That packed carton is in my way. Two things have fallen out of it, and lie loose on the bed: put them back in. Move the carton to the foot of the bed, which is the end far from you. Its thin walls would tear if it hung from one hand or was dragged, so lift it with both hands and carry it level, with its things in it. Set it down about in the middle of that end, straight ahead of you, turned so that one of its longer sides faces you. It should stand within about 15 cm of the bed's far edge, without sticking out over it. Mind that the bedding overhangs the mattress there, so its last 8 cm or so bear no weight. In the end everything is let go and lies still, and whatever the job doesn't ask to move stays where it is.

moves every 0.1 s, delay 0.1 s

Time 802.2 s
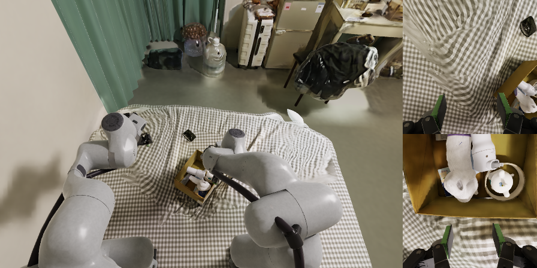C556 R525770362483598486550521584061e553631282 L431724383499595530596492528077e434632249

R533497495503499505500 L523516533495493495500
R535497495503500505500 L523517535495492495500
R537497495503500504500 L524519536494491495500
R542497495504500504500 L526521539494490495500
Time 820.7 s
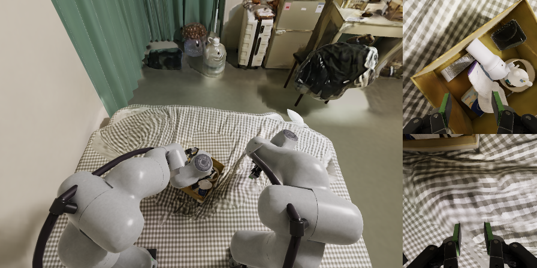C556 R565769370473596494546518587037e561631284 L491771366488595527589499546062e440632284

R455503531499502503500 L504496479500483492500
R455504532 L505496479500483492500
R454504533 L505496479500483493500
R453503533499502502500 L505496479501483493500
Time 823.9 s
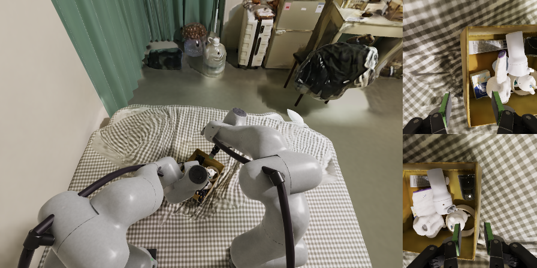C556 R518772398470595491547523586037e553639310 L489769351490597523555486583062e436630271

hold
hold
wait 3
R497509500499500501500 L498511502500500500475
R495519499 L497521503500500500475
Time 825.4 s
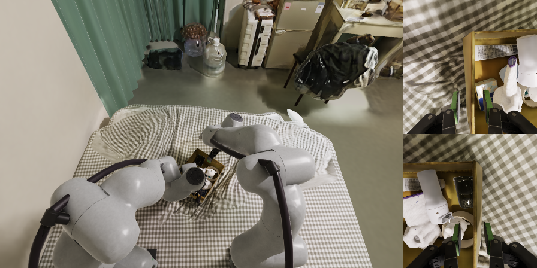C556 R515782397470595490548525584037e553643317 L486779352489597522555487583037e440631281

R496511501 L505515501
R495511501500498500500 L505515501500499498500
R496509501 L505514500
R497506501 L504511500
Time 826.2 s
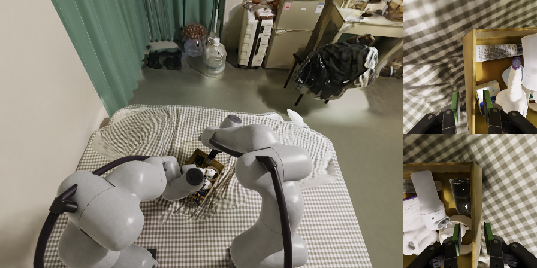C556 R514786398470595489547525584037e552645319 L486783352490597522555487583037e441632286

L503505499
L502504499
R502501500 L501503500
R503501500
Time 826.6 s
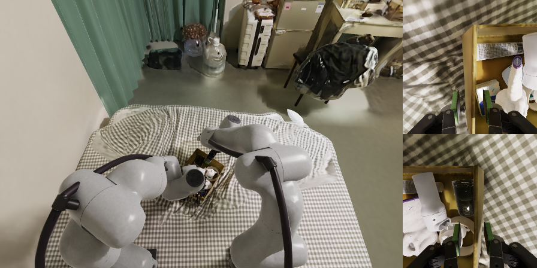C556 R513786398470595489546525585037e552645319 L487784352490597522554487583037e441633288

R503501500
hold
hold
hold
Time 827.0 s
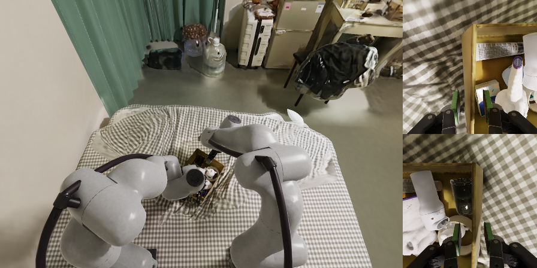C556 R514786398470595489546525585037e552645319 L487784352490597522554487583037e441633288

hold
R500500500500500500463 L500499499500500501463
R500500500500500500463 L500499499500500501463
R500500500500500500464 L500499499500500501464
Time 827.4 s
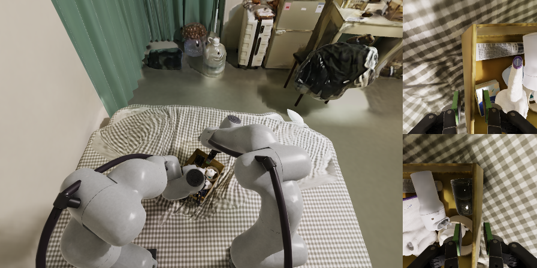C556 R514786398470595489546525585027e552645319 L487784352490597522554487583028e441633288

R500500500500500500482 L500499500500500501480
R500500499500500500489 L500498500500500501487
R501500499500500500489 L500498500500500501487
R501500499500500500489 L500498500500500501487
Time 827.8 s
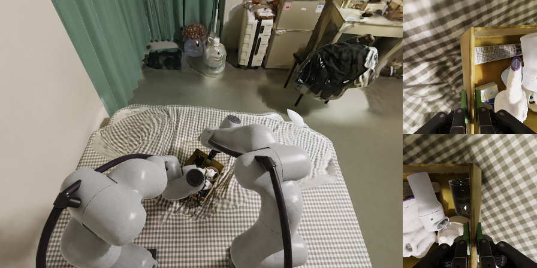C556 R513786398470595489546524585011e552645319 L487784352490597522554487583013e441633289

hold
hold
hold
hold
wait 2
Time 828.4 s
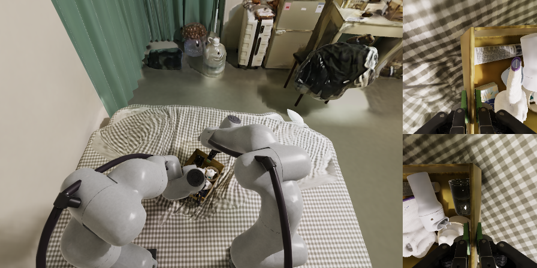C556 R513786398470595489546524585011e552645319 L486784352489597522554487583013e441633288

R501494499 L500494499
R501489499 L500489499501500499490
R500478499501500498490 L499481499502501497490
R499468498501500496490 L497473499503501496490
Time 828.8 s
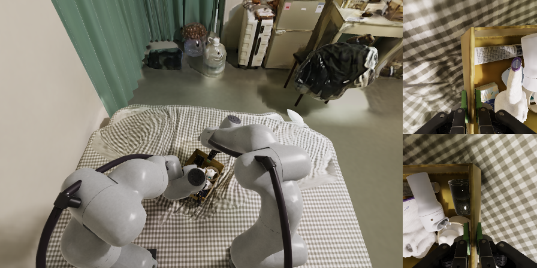C556 R513786398470595490546524585011e552645318 L487784352489597520553488584013e441632287

R499455498502502495490 L494464501504503495490
R500447497502504494490 L491458502505505494490
R503446498501507495490 L488456507506509495490
R506449499500509496490 L487456512505511496490
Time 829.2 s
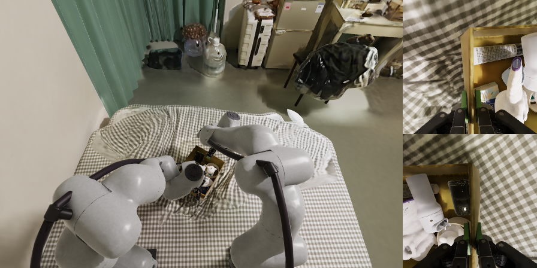C556 R513776401473596493549520585010e552642314 L486776355493598521554486583012e439631280

R508456505499511497490 L488461520505513497490
R511463511498511497490 L489466527504514497490
R511471518498512497490 L490474535503514497490
R512477525497512497490 L490479543503514498490
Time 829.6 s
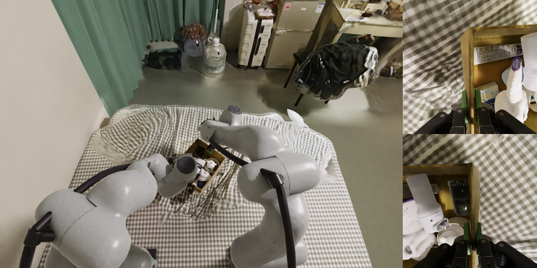C556 R515766404473596498558518579010e552639309 L483767362497597523563484576013e435630274

R510484521497509498490 L494485535502511498490
R511489524497509498490 L495490539502511498490
R511494528497510498490 L496495542501511498490
R509497524497508497490 L497498537501509498490
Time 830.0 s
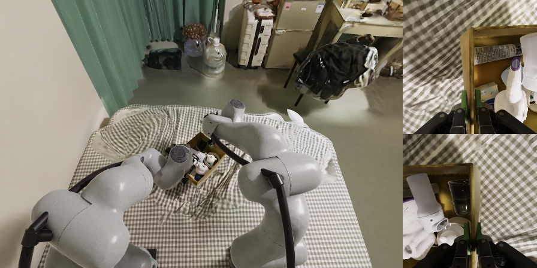C556 R516762409472596500565519574010e553639309 L480763370500597524570483570013e434630275

R509498529497508498490 L496499542501510498490
R509498532497509498490 L495499547501510498490
R510496536498511498490 L494498553502512499490
R510495539498512498490 L493498558502513499490
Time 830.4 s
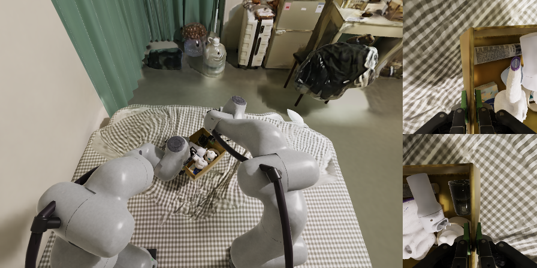C556 R518762417473596502572519566010e553641313 L479762382503597524577483562013e435631283

R509495540498512498490 L493498560502513499490
R508495540498512498490 L493498561502513499490
R505496531498509498490 L493499548502510499490
R504496531498509498490 L492499549502510499490
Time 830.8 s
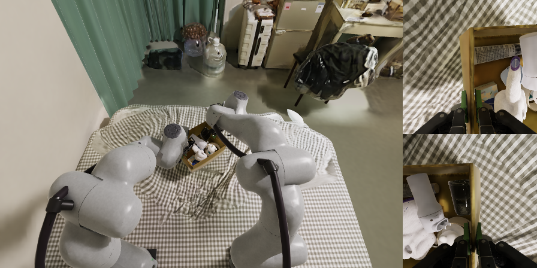C556 R521761426473596505579519558010e553644317 L478761396506597523583482553013e438633291

R503496531498510498490 L492498550502511499490
R502495528498509498490 L491497546502510500490
R502495531498510499490 L491497550502511500490
R503495532498511498490 L492497553502511500490
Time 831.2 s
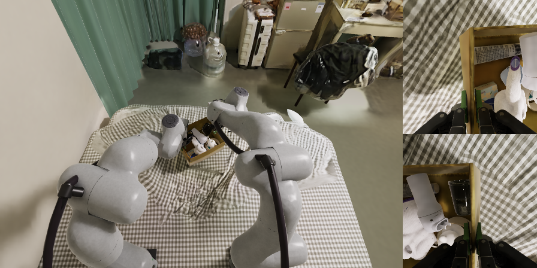C556 R522760433474596507584519551010e552646321 L477760406508597522587482545013e439636298

R503495531498511498490 L492498552502511499490
R503496533498511498490 L492498556502512499490
R503496534498512498490 L492499558502512499490
R503496533498512498490 L493499556502512499490
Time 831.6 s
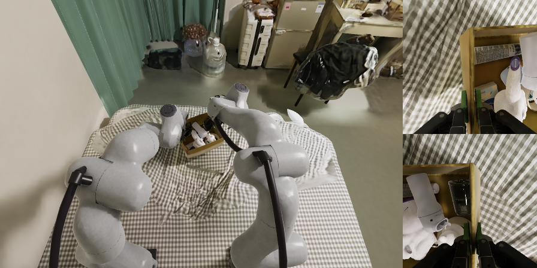C556 R523759440474596510589519542010e552649325 L475759418510597521592483536013e440640306

R503496534498512498490 L493499558502513499490
R502496534498513498490 L494499560502513499490
R502496532499512498490 L494499556503512499490
R501496533499512498490 L494500558503513498490
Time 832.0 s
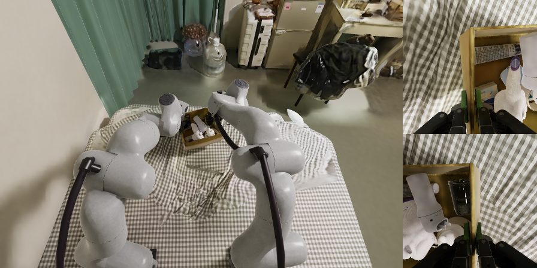C556 R525758448475596513593520532010e551653329 L474758432512597521595483526013e440645315

R501496533500512498490 L494501559504513498490
R500497529499511498490 L495501553503512498490
R500500530500512499490 L495504554504512498490
R499502530500512499490 L495506556504513498490
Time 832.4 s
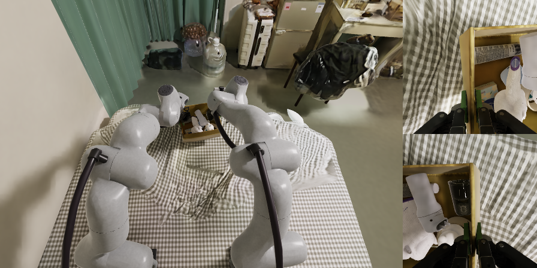C556 R525758456477596516595519523010e550657332 L474758444514597521597483516014e440652323

R499503526500510499490 L495506549503511498490
R497509527500511499490 L494513551503511498490
R496514527501511499490 L494518552504512498490
R496515525501511499490 L494519548504511498490
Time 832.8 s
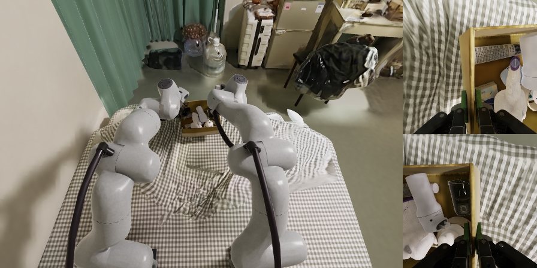C556 R526760461478596519597520514010e550661336 L474760455515597520598483507014e440660331

R495520523501508499490 L494524542504508498490
R494521521501505499490 L493525535504506498490
R493520519501503499490 L493524529503504498490
R493513515 L493517523503503498490
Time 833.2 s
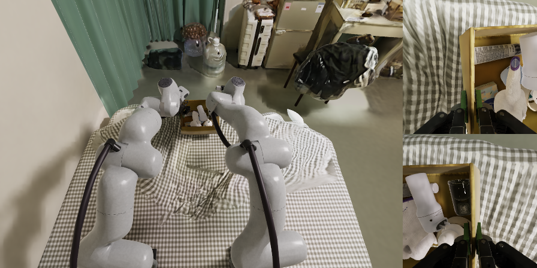C556 R526767465479596521598519509010e549666339 L473767462516597520599483501014e440668337

R493510514 L493514521503502498490
R493507513 L493511519503502498490
R492506512 L493510518503501498490
R492507511 L492510517503501498490
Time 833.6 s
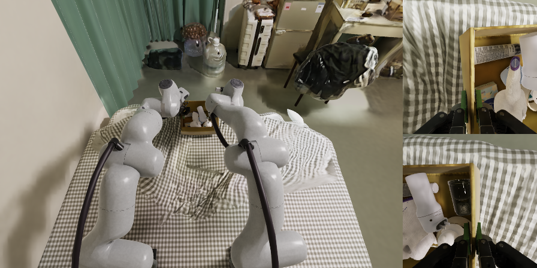C556 R526771467480596521598519508010e548670342 L473771464516597520599483500014e440672339

R493505510 L493508516503501498490
R492505509 L492509515503501498490
R492506509 L492509515503501498490
R492507508 L492510515503502498490
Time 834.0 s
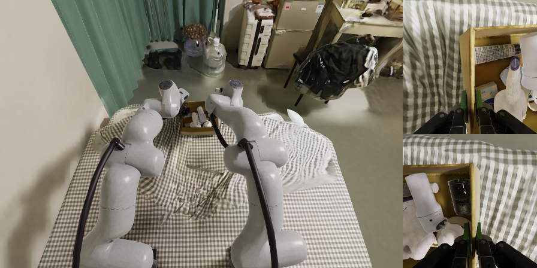C556 R526773468480596520598519508010e548671343 L473773465516597520599483501014e440674340

R492505508 L492509514503502498490
R492502508 L492506514504501498490
R492500508 L493504514504501498490
R493498508 L493502513504501498490
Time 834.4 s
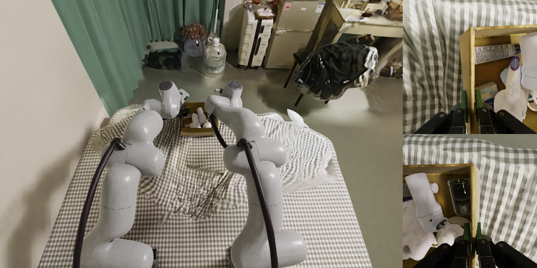C556 R525775468480596520598519508009e548672343 L473774465516597519599483500014e440675341

R493498507 L493502513504501498490
R493498507 L493502513504501498490
R494498506 L494502512503501498490
R496499503 L496503509502501498490
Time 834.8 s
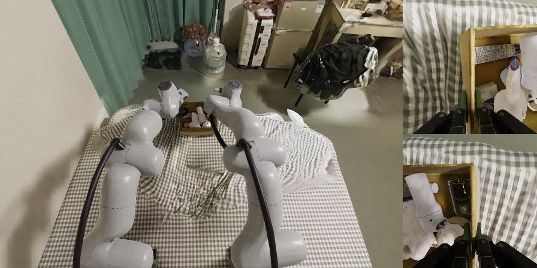C556 R524774470480596522598518508009e547673344 L471774467517596521598482500014e439676341

L499503507
L501502504
R501499498 L502501502
R501498497
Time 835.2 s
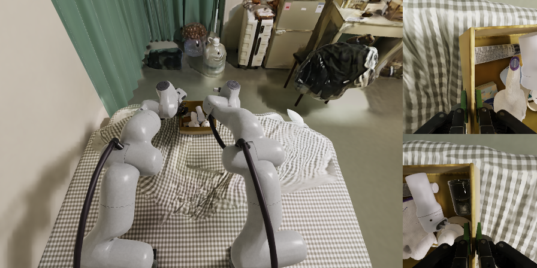C556 R523774471481596523598518507010e547674344 L471775468519596522598481499014e438677342

R501498497
R501499497
R500499496
R500499496
R500499496
R500499496
R500499497499500500532 L500500499500500500527
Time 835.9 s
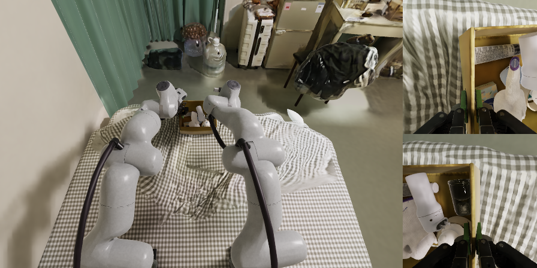C556 R524774471481596523598518507010e547674344 L471775468519596522598481499014e438677342

R499499499499500500532 L500500499500500500527
R500490498499500500531 L498491498500500500527
R503480500501500500519 L495485493499500502518
R509464498502501499505 L491471486498500502507
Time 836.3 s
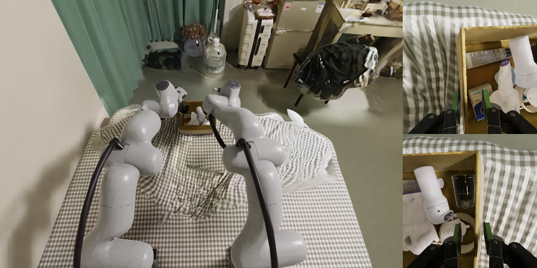C556 R522773469479596520598519508041e548673343 L472772471521595525598479498041e438676342

R513452495 L488458480497500502500
R517444488 L483449471496500503500
R522442481 L478446461494500503500
R526444474 L472448452493500503500
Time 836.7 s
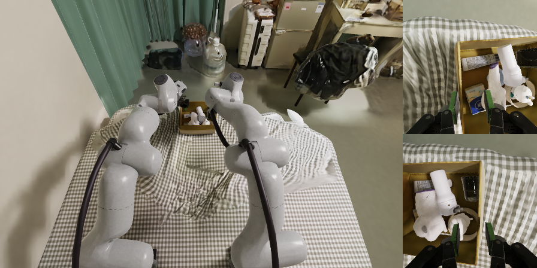C556 R524758469478595521598520508041e549666339 L472757471521594528598479497041e437670338

R529447470 L468451446493499503500
R524465475 L472471451493499503500
R518483482 L479489458493499503500
R513498490 L485505466493500503500
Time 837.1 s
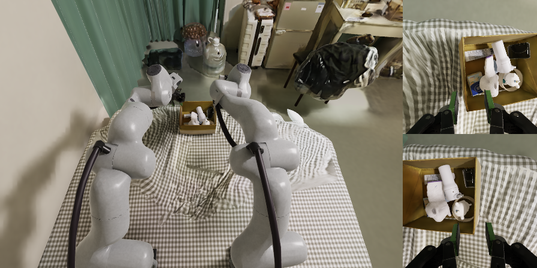C556 R529742462478595520598521508041e551657333 L467742465521594528598479498041e435660332

R510507496 L489513472494500503500
R509508499 L489514476494500502500
R509505501502500498500 L489512478495500502500
R508503503503500498500 L490508481495499502500
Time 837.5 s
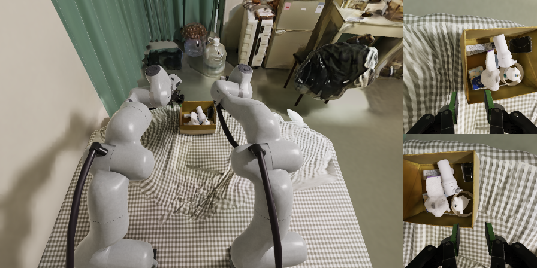C556 R530744460479596519598520507041e552655331 L466744462520595525598480498041e435657330

R506500503503500498500 L491505484496500502500
R503499502 L494502489497500502500
R500498500 L497501494
R498498499 L498501499
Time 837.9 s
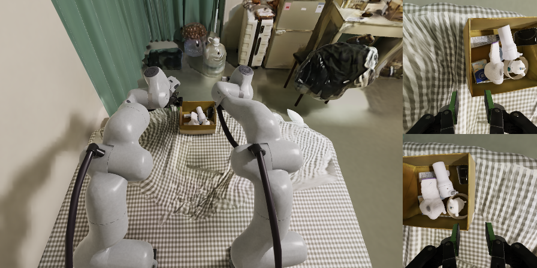C556 R532745461480596521598518508041e552655331 L464745458520595522598480499041e434656328

R499498499 L499501502
L499502503
L499502503
L499502503
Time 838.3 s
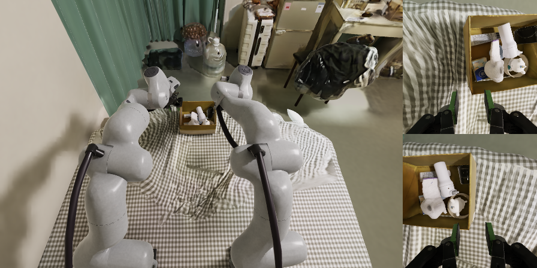C556 R531744461481596522598518508041e551655330 L464744457519596522598481498041e434655328

L499501503
L500501503
L500501503
L501501503
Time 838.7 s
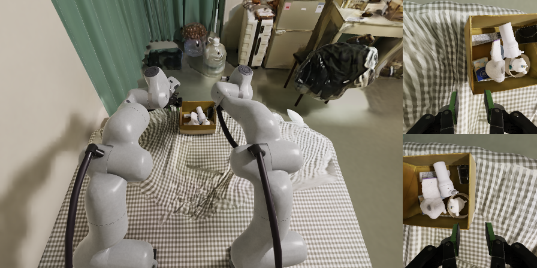C556 R531744461481596522598518508041e551655330 L464744457519596522598481498041e434655328

L501501503
L501501503
L501501503
L501501503
L501501503
L501501503
L501500503
L501500503
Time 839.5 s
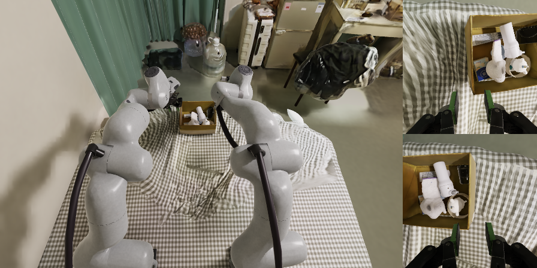C556 R531744461481596522598518508041e551655330 L464745457518596522598481499041e434655328

L501499503
hold
hold
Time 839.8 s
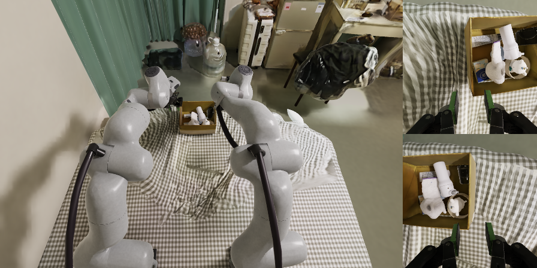C556 R531744461481596522598518508041e551655330 L464745458518596522598481499041e434656328

done
